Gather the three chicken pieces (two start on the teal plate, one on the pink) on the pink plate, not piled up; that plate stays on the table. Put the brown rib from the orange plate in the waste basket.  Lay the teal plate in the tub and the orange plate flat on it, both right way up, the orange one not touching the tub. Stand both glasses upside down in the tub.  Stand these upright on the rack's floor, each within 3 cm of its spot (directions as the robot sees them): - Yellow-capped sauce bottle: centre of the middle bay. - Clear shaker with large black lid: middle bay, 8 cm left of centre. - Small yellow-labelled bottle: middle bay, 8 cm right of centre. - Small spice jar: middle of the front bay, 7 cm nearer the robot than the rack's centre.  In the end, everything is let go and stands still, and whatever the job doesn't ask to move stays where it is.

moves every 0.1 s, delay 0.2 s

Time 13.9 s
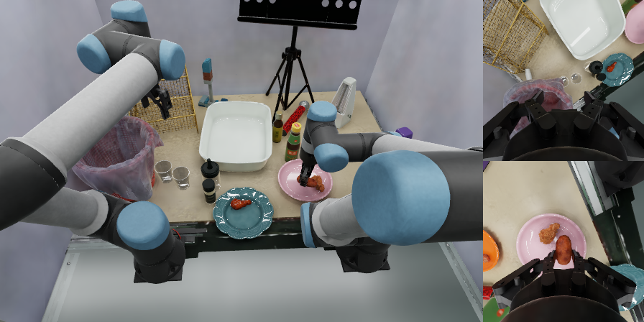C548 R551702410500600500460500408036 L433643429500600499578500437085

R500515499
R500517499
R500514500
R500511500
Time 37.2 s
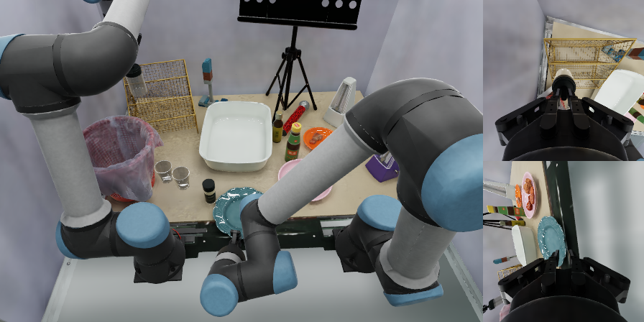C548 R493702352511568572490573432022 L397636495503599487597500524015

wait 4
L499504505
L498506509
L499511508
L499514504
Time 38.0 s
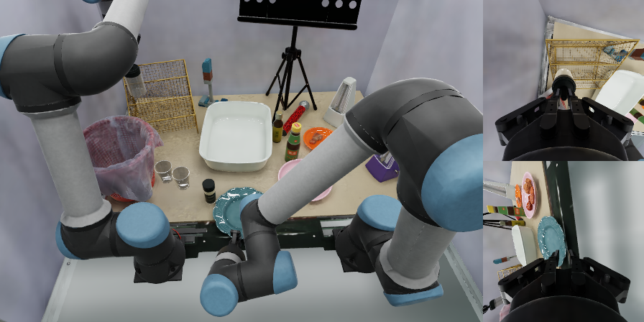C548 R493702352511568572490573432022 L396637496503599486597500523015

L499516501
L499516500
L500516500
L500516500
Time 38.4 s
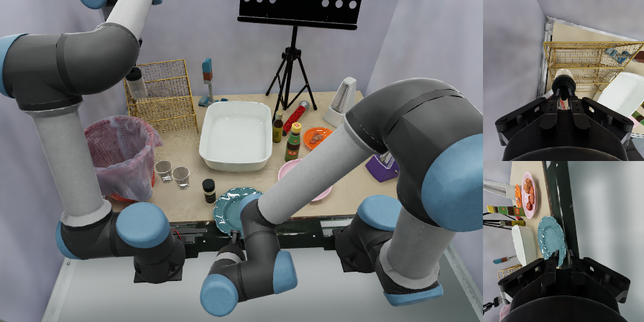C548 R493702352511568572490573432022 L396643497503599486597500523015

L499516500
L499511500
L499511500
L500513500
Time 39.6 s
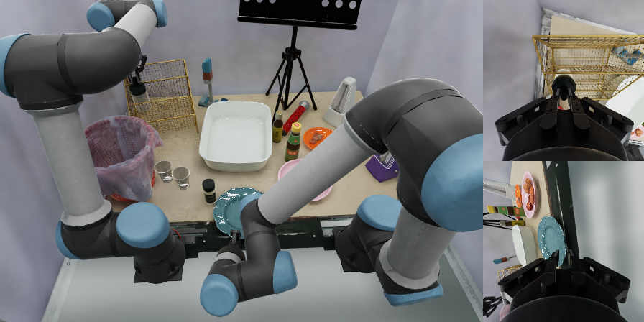C548 R493702352511568572490573432022 L396659497503599487597500523015

L500517499
L500518499
L500518500
L500517500
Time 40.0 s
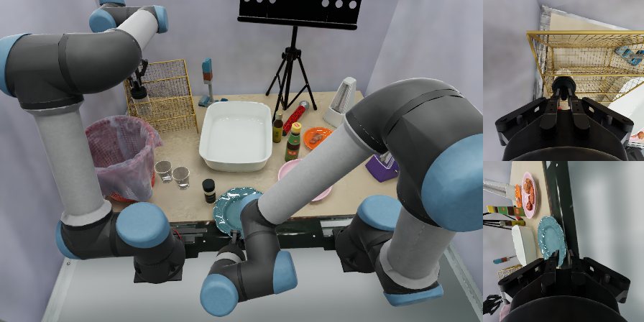C548 R493702352511568572490573432022 L396664497503599487597500523015

L500516500
L500512500
L500510500
L500508500
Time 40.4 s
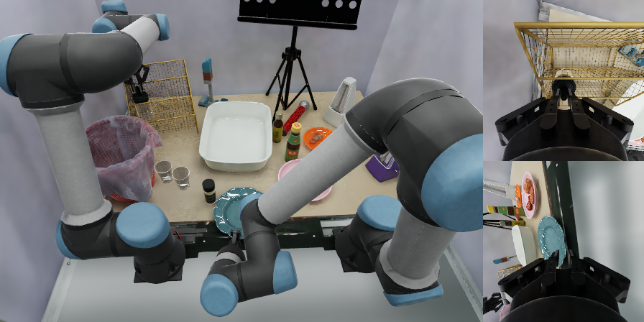C548 R493702352511568572490573432022 L396669497503599487597500523015

L500506500500500500514
L500503500500500500514
L500502500500500500514
L500501500500499500507
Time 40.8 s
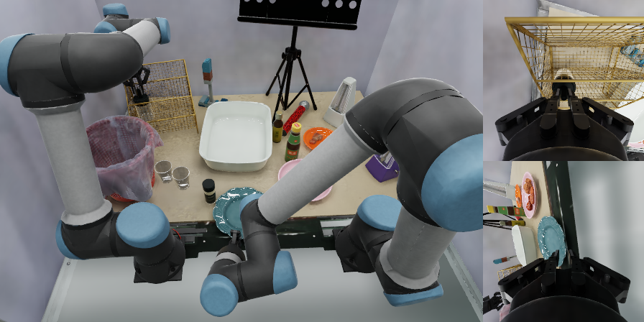C548 R493702352511568572490573432022 L396671497503599487597500523022

hold
hold
hold
hold
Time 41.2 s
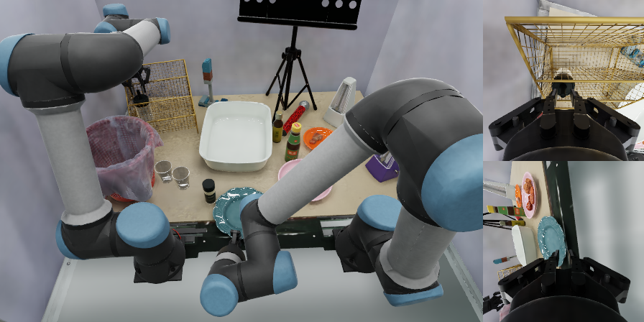C548 R493702352511568572490573432022 L396671497503599487597500524029

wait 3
L500492500
L499484500
L499475500500500500536
L500472500500500500536
L500480500500500500535
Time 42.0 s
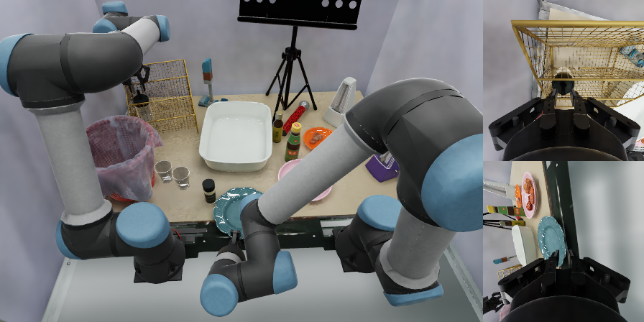C548 R493702352511568572490573432022 L396667497503599486597500524029

L500489500501500500523
L500496500501500500510
L500496500
L500497500
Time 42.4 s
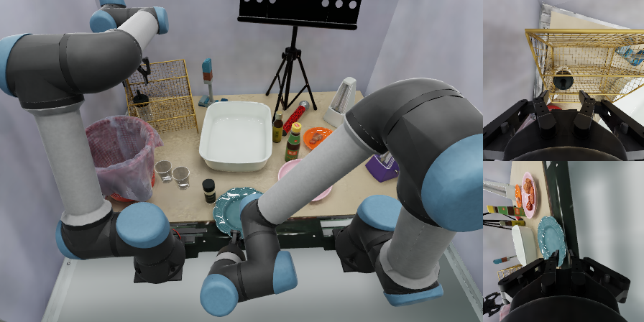C548 R493702352511568572490573432022 L396663497503599486597500524065

L500497501
L500497500
L500498500
hold
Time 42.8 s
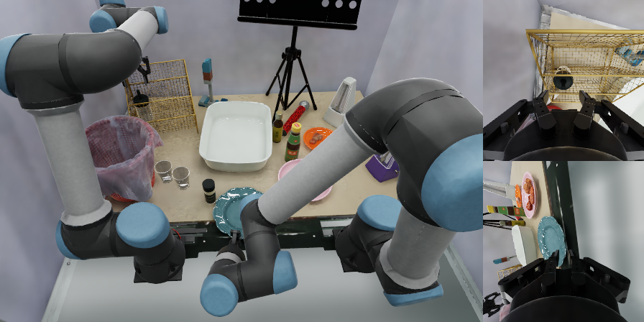C548 R493702352511568572490573432022 L396662497503599486597500524065

hold
hold
L507499498
L526499492500502500500
L554498481499504499500
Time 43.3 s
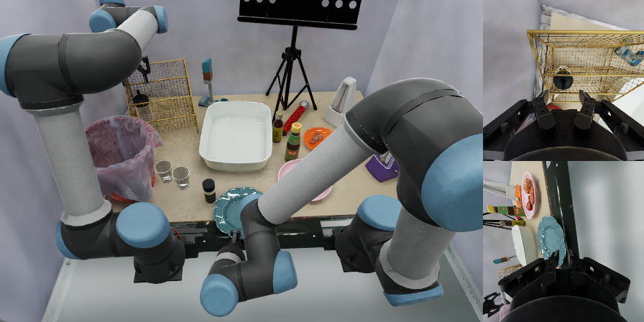C548 R493702352511568572490573432022 L396662497503599486597500524065

L580498467499506499500
L597499451498507498500
L604503434498509499500
L604507418497510499500
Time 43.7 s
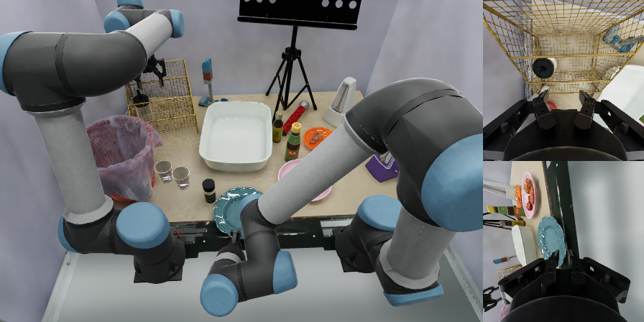C548 R493702352511568572490573432022 L422662486503599485598499518065

L596513404497510499500
L582518395497510499500
L565524392497510500500
L547528395497510501500
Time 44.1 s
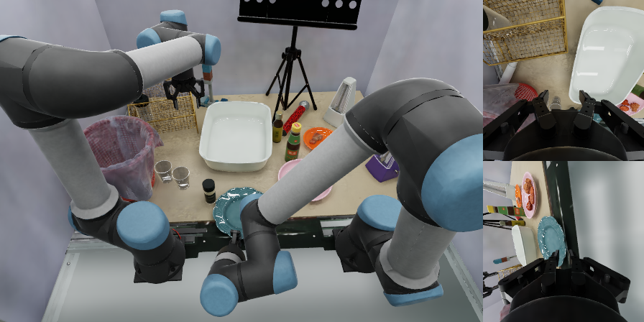C548 R493702352511568572490573432022 L457666453503598480600498505065

L530531402496509501500
L516531414497508501500
L507528430497506501500
L502523448498505501500
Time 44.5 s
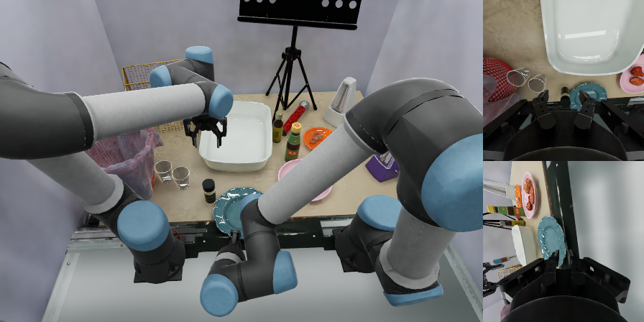C548 R493702352511568572490573432022 L470676416499597476600499493065

L499515469499503501500
L499507487
L500502497
hold
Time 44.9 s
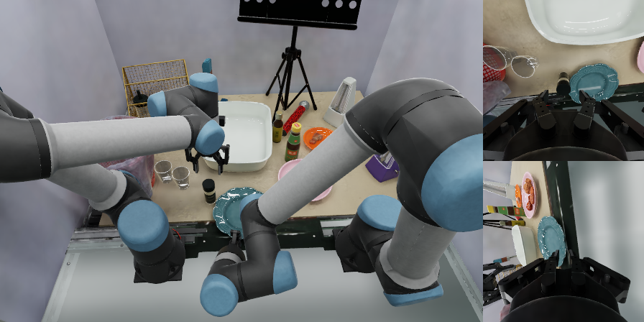C548 R493702352511568572490573432022 L470683402497597475599500489065

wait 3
L499507498
L499512496
L499516495
L499516495
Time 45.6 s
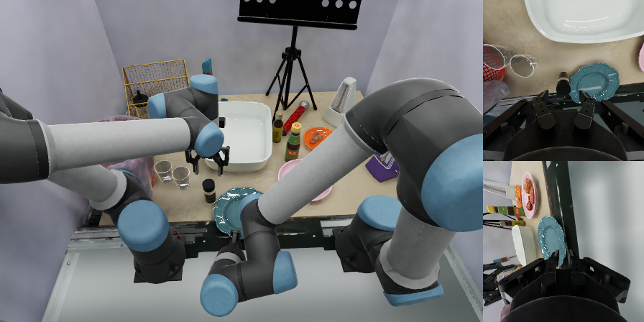C548 R493702352511568572490573432022 L470685402497597475599500489065

L499517495
L499516495
L499516495
L499513495
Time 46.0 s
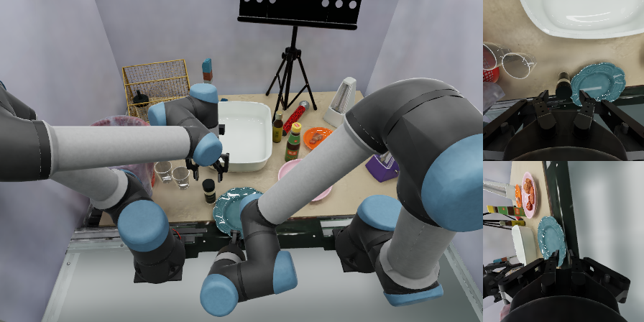C548 R493702352511568572490573432022 L470690400497597475599500489065

L500510496
L500508497
L500506498499500500482
L499503499499500500482
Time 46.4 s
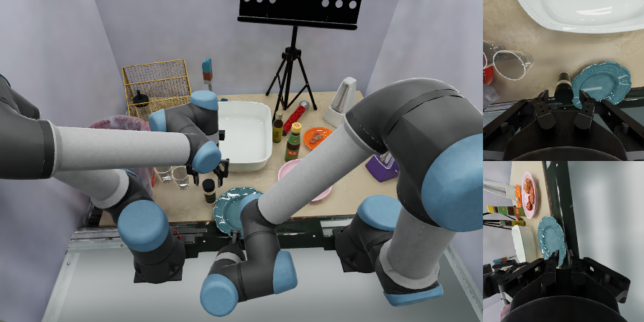C548 R493702352511568572490573432022 L470694399497597475599500489065

L500501499500500500482
hold
hold
hold
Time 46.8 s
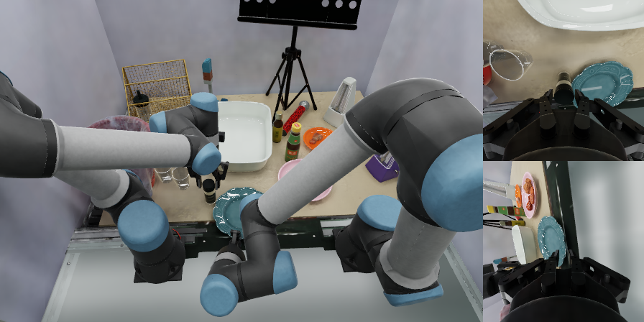C548 R493702352511568572490573432022 L470695398497597475599500489047

hold
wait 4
L500498500500500500460
L500498500500500500460
L500496500500500500460
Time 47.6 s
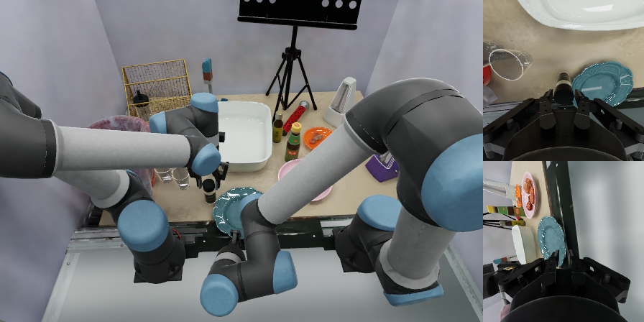C548 R493702352511568572490573432022 L470695398497597474599500489046

L500495501500500500462
L499480502500500500462
L499467503500500500462
L493460513
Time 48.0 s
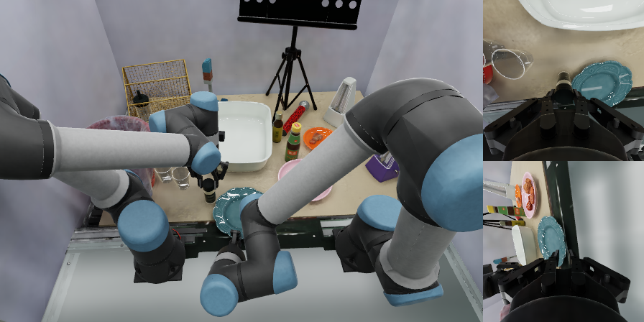C548 R493702352511568572490573432022 L470693398496597474599501489038

L488463522
L489478519
L496491508
hold
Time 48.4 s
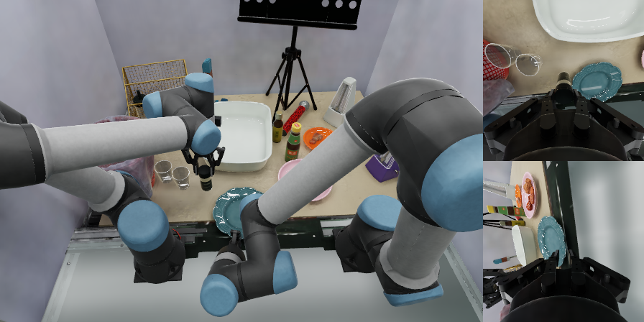C548 R493702352511568572490573432022 L466679404497597474599500489038

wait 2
L500497505
L500490520500498500490
L499479541500495500490
L495472563500492500490
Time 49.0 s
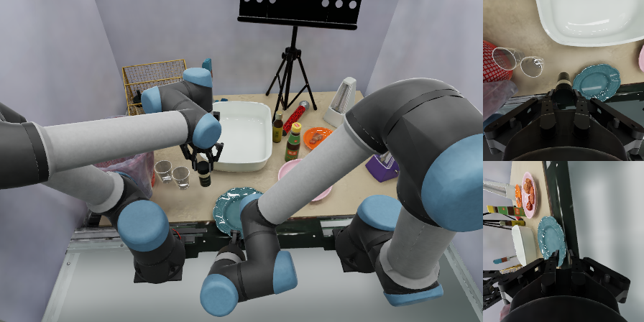C548 R493702352511568572490573432022 L466678406497597474599500489038

L486468582500490500490
L472469596500488500490
L455472603500487500490
L439478603500488500490
